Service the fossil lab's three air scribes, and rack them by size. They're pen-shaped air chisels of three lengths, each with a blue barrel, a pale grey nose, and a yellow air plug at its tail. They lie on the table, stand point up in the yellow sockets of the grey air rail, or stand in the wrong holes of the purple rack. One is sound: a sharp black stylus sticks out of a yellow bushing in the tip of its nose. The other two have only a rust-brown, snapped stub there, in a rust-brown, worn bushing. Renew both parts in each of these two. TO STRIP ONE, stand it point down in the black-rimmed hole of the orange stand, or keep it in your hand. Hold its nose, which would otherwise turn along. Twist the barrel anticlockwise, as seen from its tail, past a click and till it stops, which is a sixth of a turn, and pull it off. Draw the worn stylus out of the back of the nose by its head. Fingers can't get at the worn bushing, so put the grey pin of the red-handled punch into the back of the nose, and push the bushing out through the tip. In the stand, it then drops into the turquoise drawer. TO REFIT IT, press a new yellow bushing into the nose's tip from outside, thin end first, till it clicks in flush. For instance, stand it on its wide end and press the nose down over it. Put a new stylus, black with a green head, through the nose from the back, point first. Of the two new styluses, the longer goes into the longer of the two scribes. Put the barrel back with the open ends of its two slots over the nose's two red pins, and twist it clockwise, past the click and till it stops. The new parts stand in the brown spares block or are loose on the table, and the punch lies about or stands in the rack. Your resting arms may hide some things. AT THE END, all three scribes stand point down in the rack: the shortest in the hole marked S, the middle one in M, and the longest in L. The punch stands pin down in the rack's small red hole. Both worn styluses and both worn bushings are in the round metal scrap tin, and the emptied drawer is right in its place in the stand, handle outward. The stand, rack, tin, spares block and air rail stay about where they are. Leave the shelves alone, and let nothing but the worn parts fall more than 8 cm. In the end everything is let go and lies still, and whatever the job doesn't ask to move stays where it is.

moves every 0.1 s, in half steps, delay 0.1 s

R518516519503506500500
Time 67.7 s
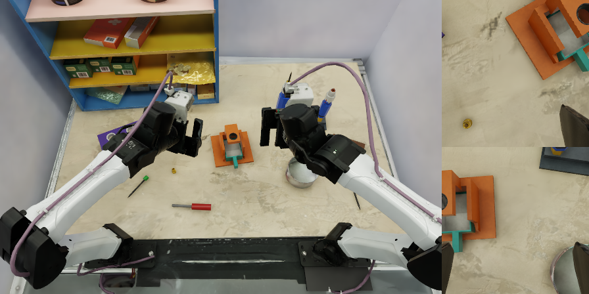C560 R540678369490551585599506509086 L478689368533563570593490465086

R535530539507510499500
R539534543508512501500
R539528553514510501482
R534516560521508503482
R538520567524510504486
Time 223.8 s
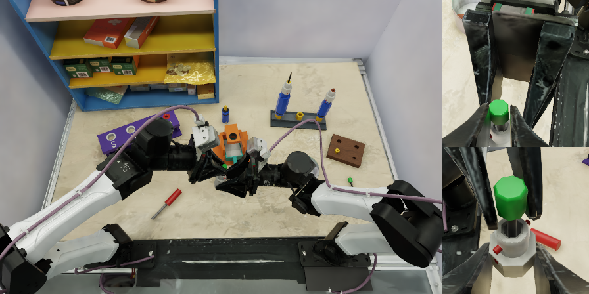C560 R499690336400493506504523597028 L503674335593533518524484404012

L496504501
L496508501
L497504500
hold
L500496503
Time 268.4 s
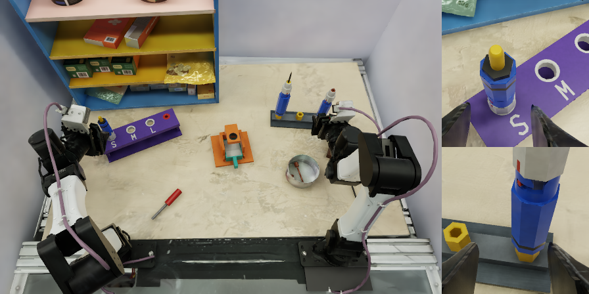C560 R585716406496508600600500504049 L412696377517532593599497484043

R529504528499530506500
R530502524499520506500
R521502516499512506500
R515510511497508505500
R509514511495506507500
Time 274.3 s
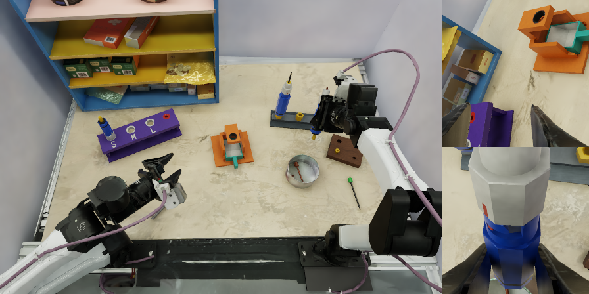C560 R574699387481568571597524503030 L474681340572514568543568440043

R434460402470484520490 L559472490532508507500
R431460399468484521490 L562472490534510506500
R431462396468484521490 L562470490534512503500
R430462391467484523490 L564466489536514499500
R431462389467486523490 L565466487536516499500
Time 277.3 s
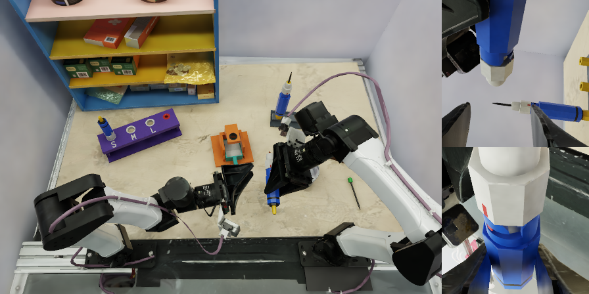C560 R532682326442581495582558499030 L520686338597487520514599492043

R498476460486498509490 L504480492508504494500
R499478462486498509490 L503484495506502495500
R499478464488498507490 L502484496505502496500
R499478464488496507490 L502486496505502496500
R499482467490496506490 L502488499
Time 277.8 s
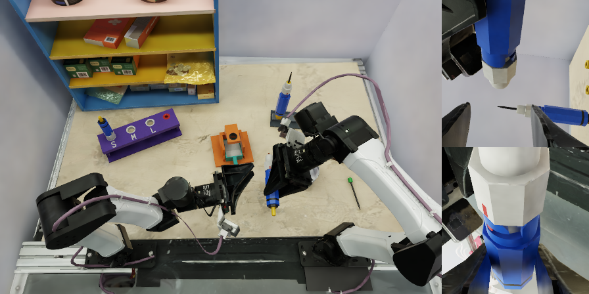C560 R532681324441580493581559498030 L520685338597486519516599495043

R501486476491498505490 L503488497
R500492487 L502492499
R500496497 L503494500
L501494502
R499500506 L501494502
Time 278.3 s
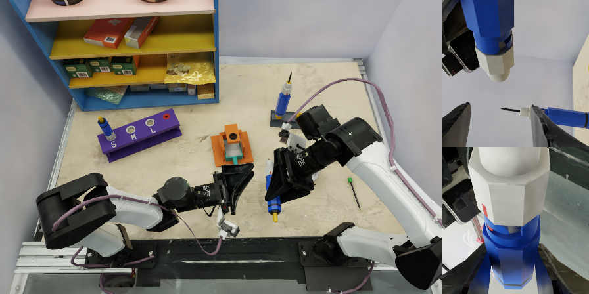C560 R532679320439578488579561496030 L520685338597485518516599496043

R499500506 L501494502
R499500506 L500494503
R499502506 L500494503
R499502506 L501496502
R501502504
R501502504
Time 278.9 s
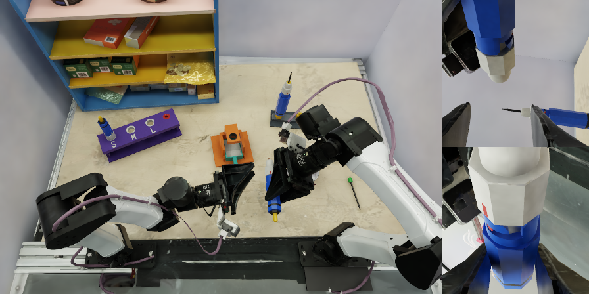C560 R532679320439578488579561496030 L520684338597484518517598496043

R500502503
R500502503
hold
R500502503
R500502503
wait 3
L518496493497500497500
L534492487496500495500
L540492485495500494500
L540500492495500497500
L531506503494498499500
L528504508494496499500
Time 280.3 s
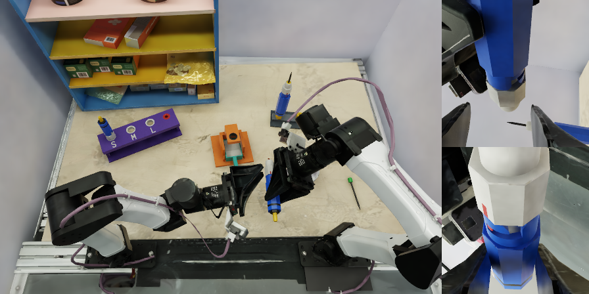C560 R532679320439578488579561496030 L526682336597481516520598496043

L519504505
L520508502
L518512503494500502500
L523512502494500502500
L526510499494502502500
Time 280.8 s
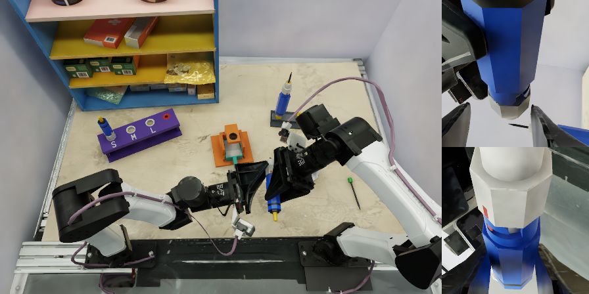C560 R532679321439579489580561496030 L529681337596480518521598496043

L526508499
L519510497495502504500
L513512497495500504500
L509514495495500504500
L509514495
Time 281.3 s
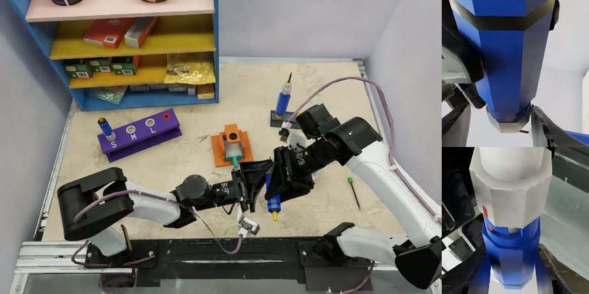C560 R532679321439579489579561496030 L532680338596480518521598496043

L507512496
L507512496
L507512496
L506512498
L503512500
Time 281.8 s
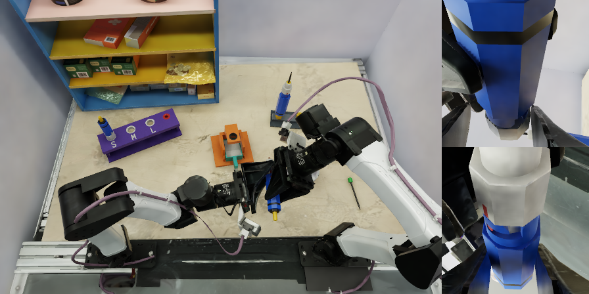C560 R532679321439579489579561496030 L533680337596481518521598496043

L500510503
L498506501
L498506501
L498506501
L498504501
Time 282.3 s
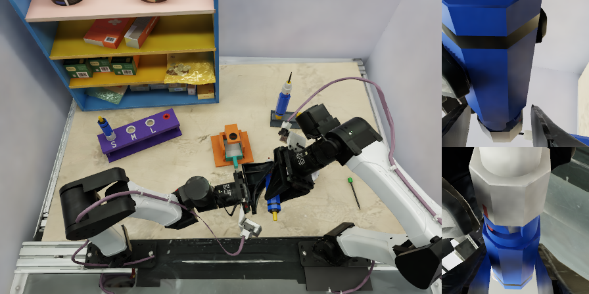C560 R531679321439578489579561496030 L533681337597482518520598495043

hold
hold
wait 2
L498502501500500500460
L498502501500500500460
L498502501500500500469
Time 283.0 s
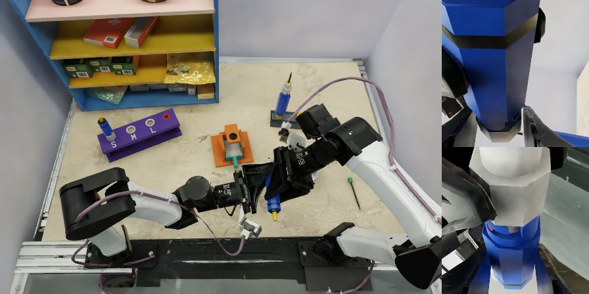C560 R531679321439578489579561496030 L533681337597482518519598494030

L497500500500500500473
L499500498500500500473
L499500498500502500473
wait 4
R502502499500500500518
R500502500500500500518
R500502500500500500517
L499496498
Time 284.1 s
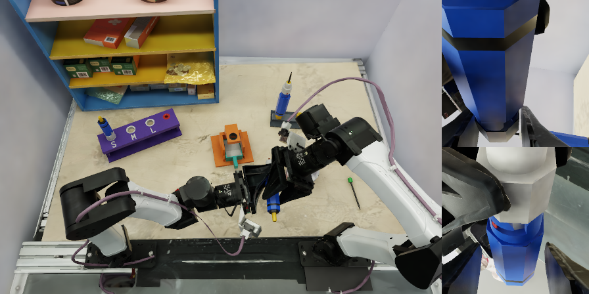C560 R531679320439578489579561496046 L533682337597483518518598493028

L497490500
L497490500
L498490501
R514490504 L498490501
R525476508 L498488501
R535462507 L498488501
R536448509 L499490498
R529458494511488501500 L499490498
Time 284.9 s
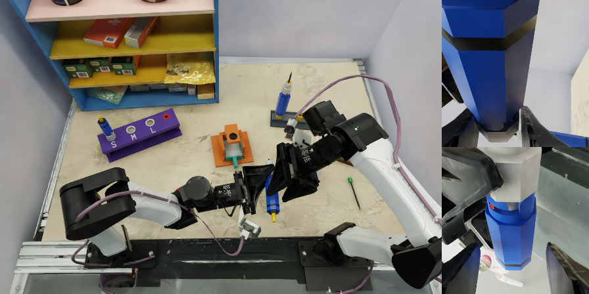C560 R535676322439578490579561494047 L533683337597484517518598493028

R524474482520480502500 L500492500
R521486475531474503500 L500494500
R524484475542472507500
R523484478549470506500
R523488481551470505500
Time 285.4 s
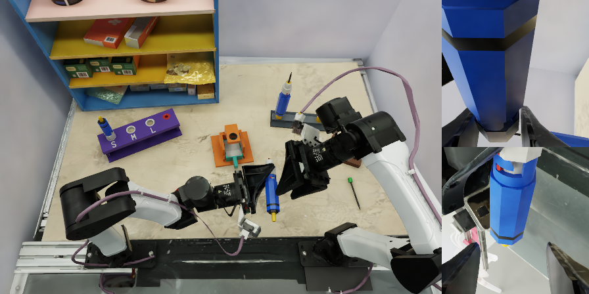C560 R539671321436577496577564509047 L533682337597482517519598494028

R523494486551470502500
R519496492551470502500
R517498496552470503500
R514498498554470502500
R514500501554470502500
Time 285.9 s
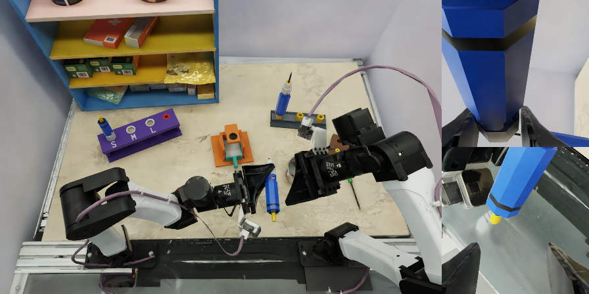C560 R542668316432573506569561538047 L533682337597482517519598494028

R510500502554470502500
R508500506555472504500
R505500509555472504500
R503498510555474504500 L495500497488500502490
R500494513555474504500 L486500493477500504490
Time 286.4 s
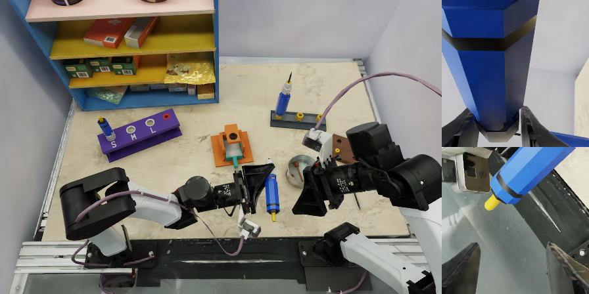C560 R544667313427566515558549565047 L533682337597482517519598494028

R497492515556474505500 L478502487463500505490
R494492518556474505500 L469502484452500508490
R491494520556476505500 L468516480445502512490
R490490522559476505500 L469534479440504519490
R486488524559478505500 L472548482437504521490
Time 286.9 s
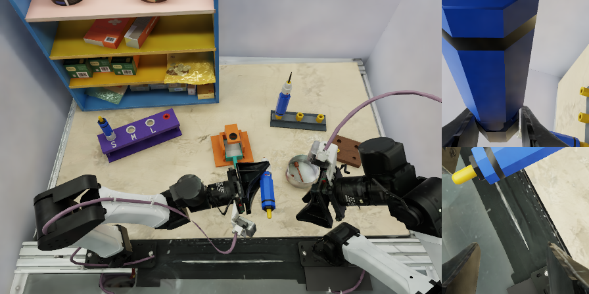C560 R545666311421558520543530585047 L528676334597483519522595476028

R485486528559480508500 L473558481435504525490
R480484529559480508500 L471558480434502524490
R479484534559482511500 L471554480434502524490
R473480533560482510500 L471546480435502523490
R470480536560484513500 L471538480437502521490
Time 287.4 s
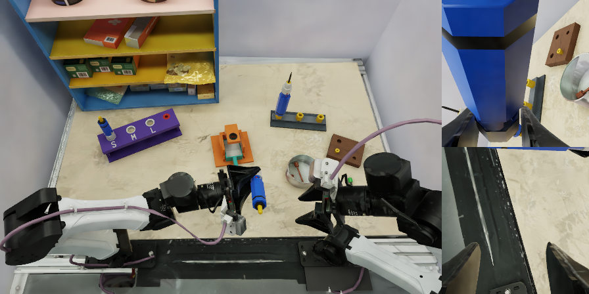C560 R543666310415548520525505597047 L522678330598496521514583446028

R461478538560484513500 L473528481436502520490
R458476543560486515500 L475518479438504516490
R453474544561488517500 L482510484452504511490
R452472543559486518500 L488512486468504508490
R463470536548492517500 L498512488481504508490
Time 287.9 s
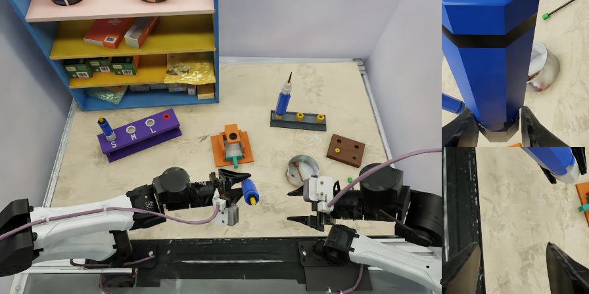C560 R538667312410540517509478597047 L517681327598510520509563423028

R467468535544494515500 L501506492490504506490
R469468531541494515500 L502498493493502504490
R469474528541492515500 L503492495
R474478522534494513500 L503488497
R474476519534492513500 L502490499
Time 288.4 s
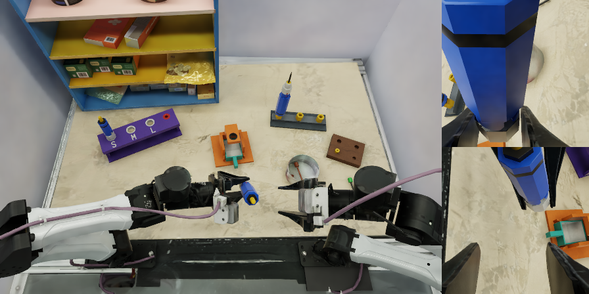C560 R533666315407532517502459591047 L517682326597514518507558419028

R473474517534490513500 L502496499
R471478519538488515500
R476480515530490514500
R482478513523494512500
R488474510515498511500
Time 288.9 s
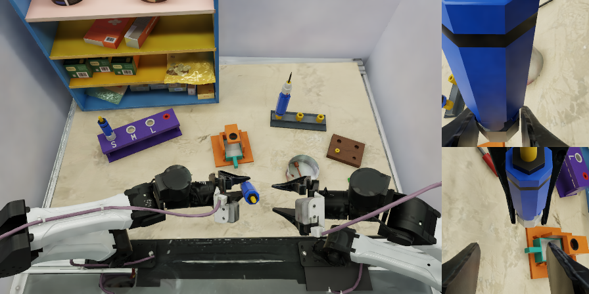C560 R530666316405527514497446584047 L517682326597514518507557418028

R489476509511500509500
R491480511509500508500
R491480511508502509500
R492484509506502508500
R494490508504502505500
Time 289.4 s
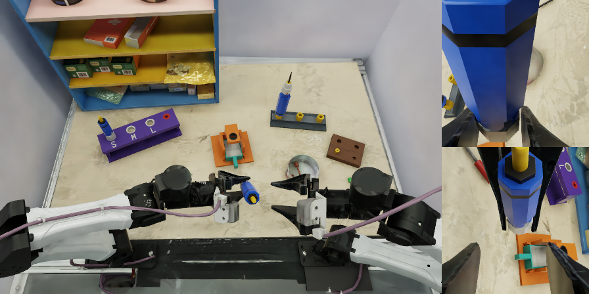C560 R529664317404524514497442582047 L517682326597514518507557418028

R498498507
R499502506
R500506503
R500506503
R501506502
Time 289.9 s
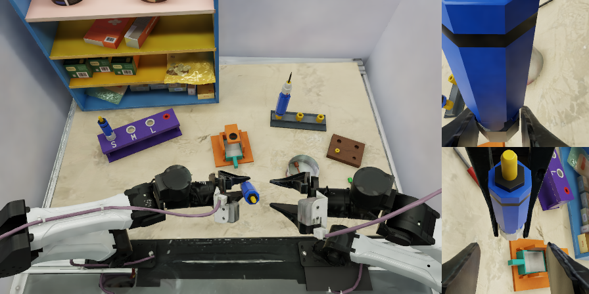C560 R529662317403521514499441581047 L517682326597514518507557418028

R501504502
R501504502
R501504502
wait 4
R483512501497498500500
R467518504497496500500
R461520506
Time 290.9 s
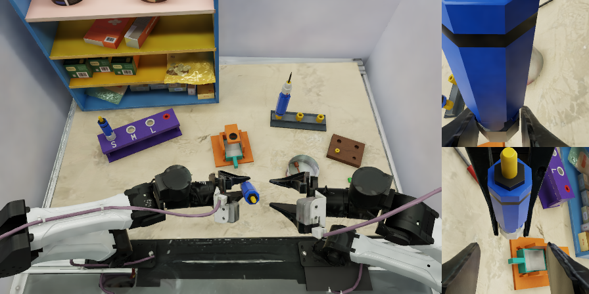C560 R528664318404522514499441581047 L517682326597514518507557418028

R457510505498496504500
R461494504501498510500
R466484503502498512500
R476482502502500512500
R478484502501500510500
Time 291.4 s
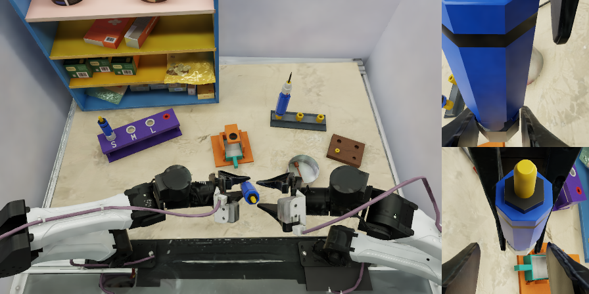C560 R522668319404525513495442581047 L517682326597514518507557418028

R480486501499500508500
R479488499499500508500
R476492499498500507500
R476492499498500507500
R482490500499500508500
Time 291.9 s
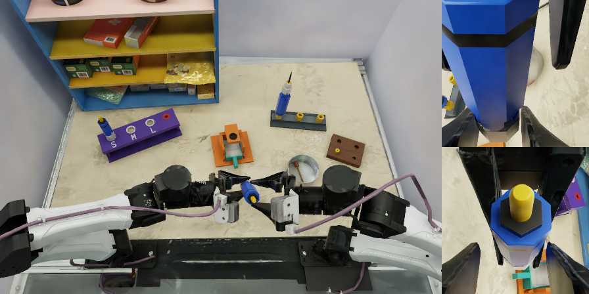C560 R518669320404525512495442581047 L517681326597514518507557418028

R489486499499500508500
R493486498499500508500
R495484497499500508500
R496486495499500508500
R496486495498500507500
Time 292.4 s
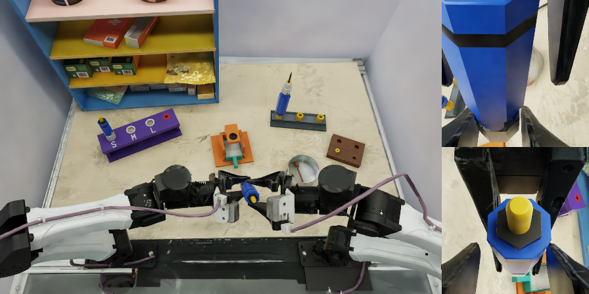C560 R517669320404524513496442581047 L517681326597514518507557418028

R497488497
R499490498
R502492499
R502494499
hold
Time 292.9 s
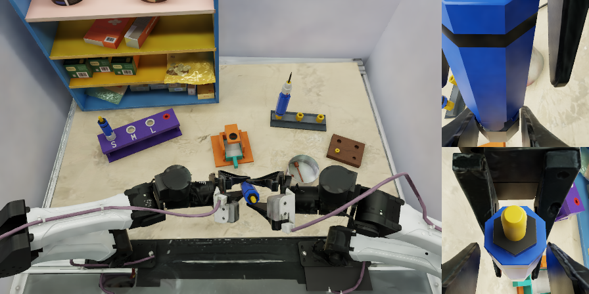C560 R516668320403522512497443582047 L517681326597514518507557418028

hold
R500500500502500499460
R500498500502500499460
R500498500503500500464
R502500499502498499471
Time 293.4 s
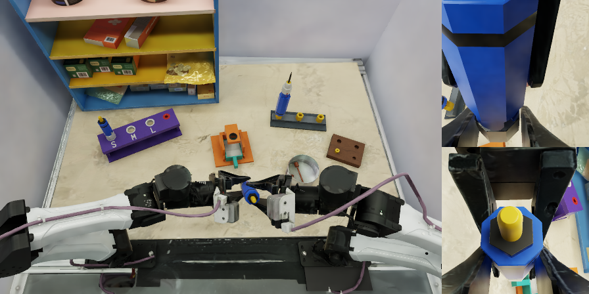C560 R516668320403522513498443582030 L517681326597514518507557418028

R502500499502498499471
R502502499502498499471
hold
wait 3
R500502500501490492490 L499502498499512508490
R502502499500480484490 L499504498498524517490
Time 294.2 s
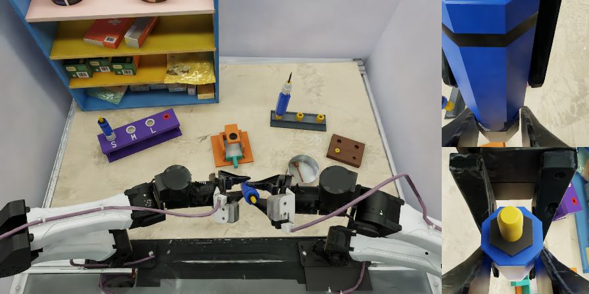C560 R516668320403522513498442581030 L517681325597514518506558418028

R502500496501472479490 L499504496498534525490
R502500493502466475490 L499506493497540531490
R502508480503460472490 L499514480495546535490
R504514473501456470490 L497520471494550536490
R504514471500454469490 L496522467492552538490
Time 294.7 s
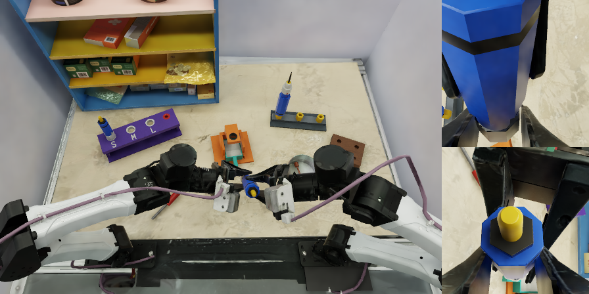C560 R516666323405532503483441579030 L517680329597526504488558419028

R503512469500452472490 L493520467491550536490
R503512469500452472490 L490520466491550536490
R502512467498450473490 L489520465490550537490
R500510469497460481490 L487518466489538527490
R501506470497470490490 L486514467490528516490
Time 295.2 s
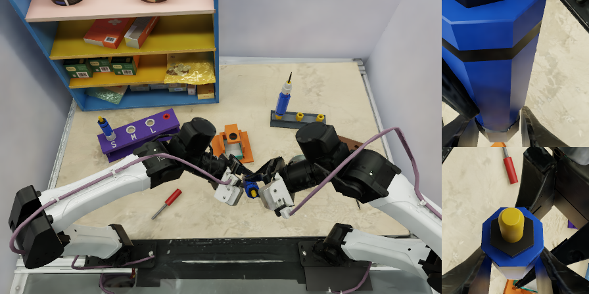C560 R517667323415550486457447573030 L516681329587545481458551425028

R498502470494480499490 L487506469492518506490
R501496473494486502490 L491498474493514504490
R502494477494490502490 L492496475493512504490
R502494477493492501490 L494498477491510502490
R503496482494494499490 L495500481491508502490
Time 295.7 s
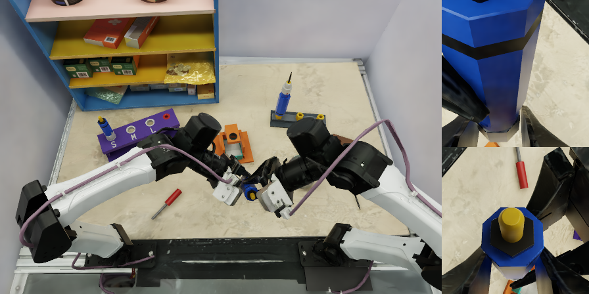C560 R516668322417552479449447568030 L515682328584548476451549428028

R503498482493494498490 L495502481493508501490
R504500483493494498490 L496502483494508502490
R503504485493496498490 L496506485494506502490
R503506487495496497490 L495508488495504504490
R502508490 L495510491
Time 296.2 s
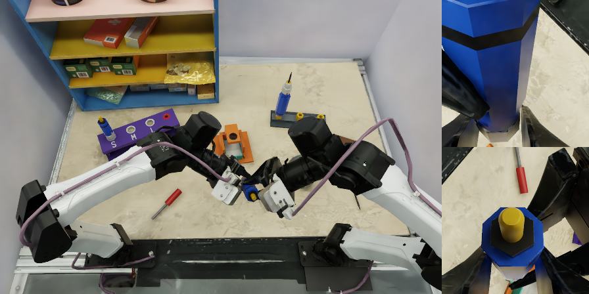C560 R516667321417551477449447568030 L515681326584547472450547428028

R502508493 L496510495
R503508495 L497510497
R503508497 L499508498
R503506497 L497508500
R502504499 L497508500
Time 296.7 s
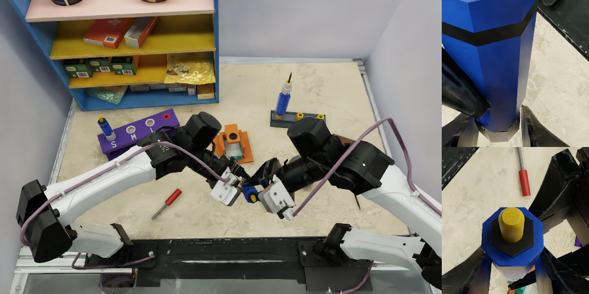C560 R516667320417551476448448568030 L515681325583547471448546428028

R502504499 L497506500
R503504500 L499506498
R503504500 L498506501
L498506501
L498506501
L498506501
L498506501
L498504501
R500502500500506503490 L500504500500494497490
R500502500499512508490 L500504500501490492490
R500502500499512508490 L500502500499490493490
R498496504502512509490 L497496505501488494490
R498482507504512507490 L497488513500488497490
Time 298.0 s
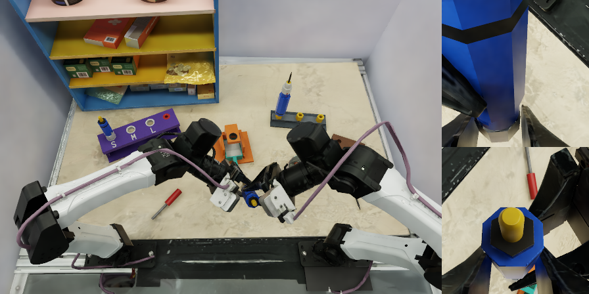C560 R516669318418551474447450569030 L515683323584546470448548429028

R496480508502512506490 L494488515499486498490
R496480511502512506490 L496488517499486498490
R498474510505512506490 L495486519499486498490
R498470507505512506490 L497486518502488499490
R498470507504514505490 L500486518503490497490
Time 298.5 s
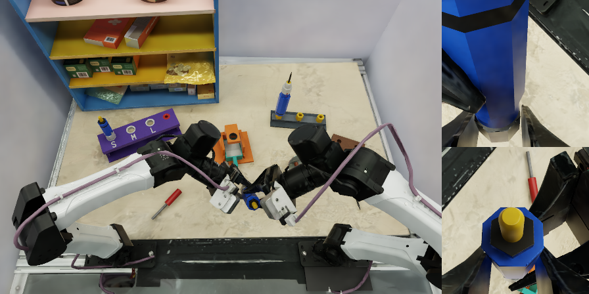C560 R516668317418550473447450569030 L515683322584545470449546428028

R501466504504514505490 L500488518503492497490
R503466503501514504490 L501490517505494496490
R503468503501512504490 L503492516505496496490
R503468500499512506490 L505492512505498496490
R503470500501512504490 L507492505
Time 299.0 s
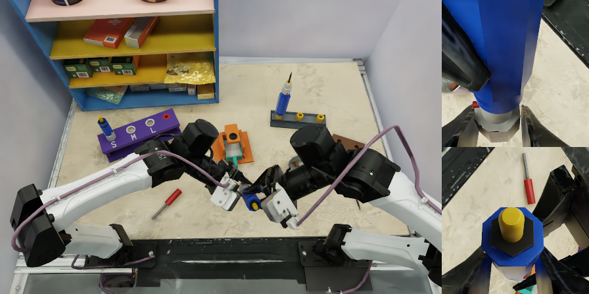C560 R516665315417550474448449568030 L514683324585546474452546425028

R500470503501512504490 L507490499503502495490
R500468500501512504490 L507490499503502495490
R500466500498512504490 L507492499
R500468500499512506490 L506492498
R499468498498512504490 L506494498
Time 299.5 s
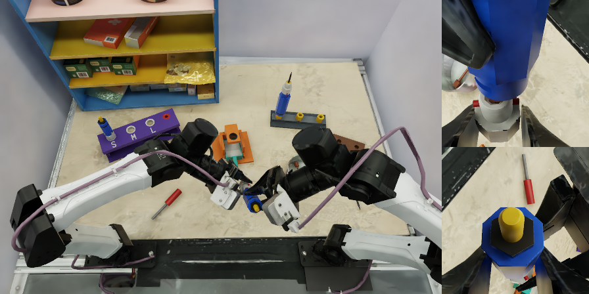C560 R517663314417551475448449568030 L515682325585546475453547425028

R498468501499512506490 L503496495
R489454515507514512490 L498504488497504503490
R482448528513516518490 L496510485494504505490
R479448534515516521490 L494510487494504505490
R477452538517516520490 L494510490494504505490
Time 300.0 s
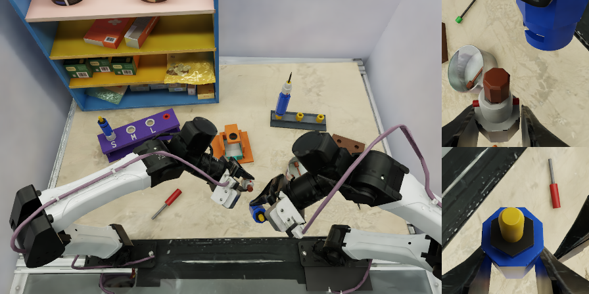C560 R519664308422554469443458571030 L516681326587543477455551427028

R475454539517516520490 L494510490494504505490
R475452539518516522490 L495510491494504505490
R475452539518516522490 L498506491495504504490
R474452537518514522490 L501502494
R476456533518510522490
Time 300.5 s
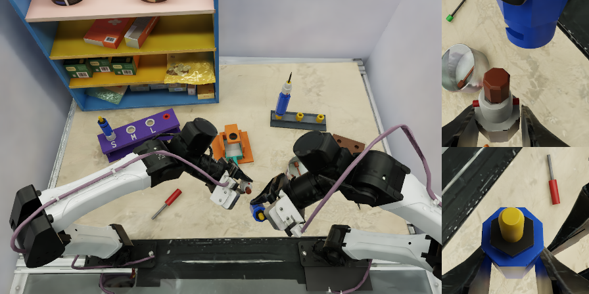C560 R520664309421554472446457572030 L515682325586545475453548426028

R475464526514506520490 L504498502
R478474521510504515490 L505498503
R483482514507502512490 L505496503
R488488510504500507490 L504494502
R491494505 L503494503
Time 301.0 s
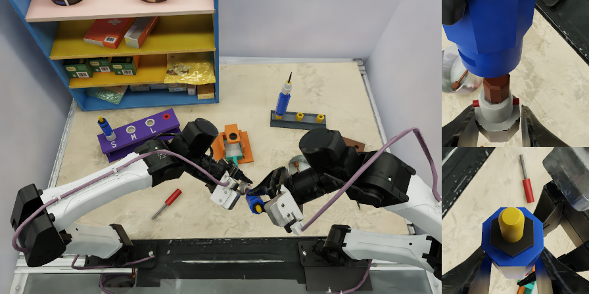C560 R517659312416549478452449571030 L515682324585546474452546425028

L503496503
hold
R500504497
R500504497
R500504497
R502504496
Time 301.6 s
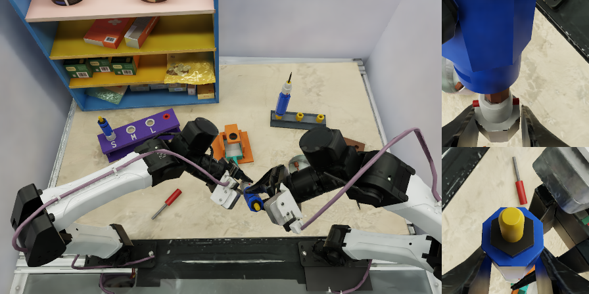C560 R516658313415548479453447571030 L515682325585545474452547426028

R502502496
R503502495
R503502495
R503502497
R503502497
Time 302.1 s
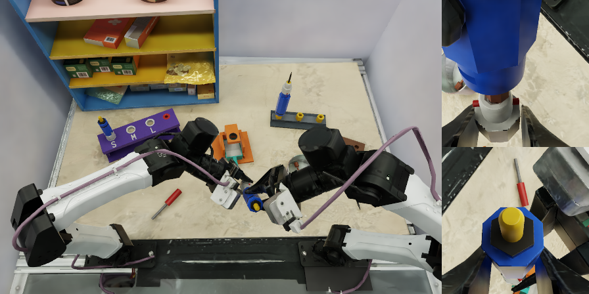C560 R516658313415548478452448571030 L515682325585545474452547426028

hold
hold
hold
hold
hold
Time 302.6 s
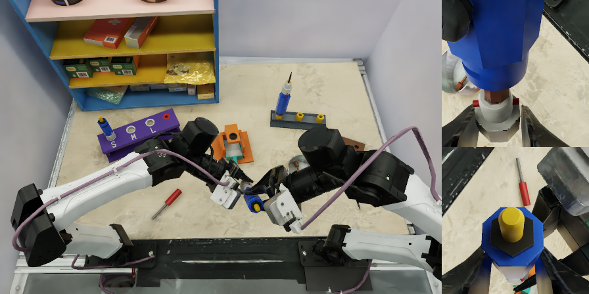C560 R517659313416549478452448571030 L515682325585545474452547426028

hold
R509500498496512501490
R518502493490522501490
R541516502484538503490
R556536511478548502490
R564562533474552501490
R560572547473550499490
R545566551476542499490
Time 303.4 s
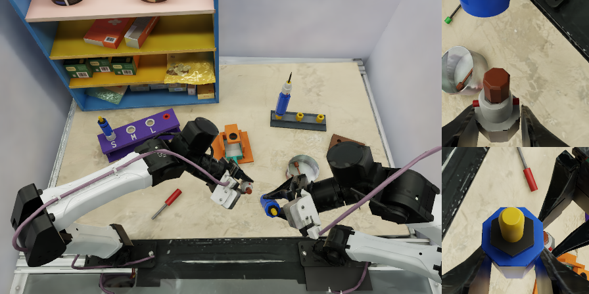C560 R527661312410544491468452582030 L515682325585545474453548426028

R531570550476532499490
R523570549477522501490
R517568543478516502490
R517568548483514504490
R513568547484508506490
